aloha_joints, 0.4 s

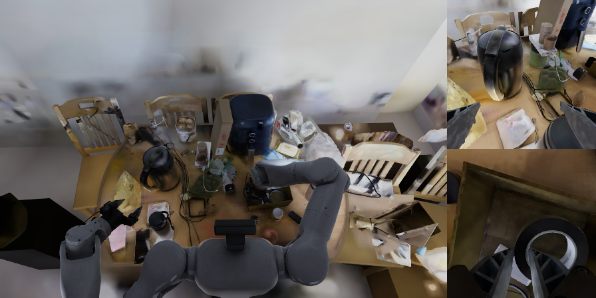R joints 11 -62 -49 -93 36 24 40, 387 -133 49, 1 0 -100, 92 38 1, 13. L joints -2 55 6 -127 -63 25 -46, 249 403 305, 75 -32 -57, -37 -93 3, 83. Camera -148 17 1300, 55 2 -83, -1 -100 -2
[-0.040, 0.965, 0.100, -2.214, -1.099, 0.429, -0.795, 1.00, 0.186, -1.089, -0.859, -1.629, 0.631, 0.424, 0.699, 0.16]

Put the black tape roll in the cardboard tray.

[-0.040, 0.965, 0.100, -2.214, -1.099, 0.429, -0.795, 1.00, 0.161, -1.100, -0.862, -1.610, 0.627, 0.418, 0.687, 0.00]
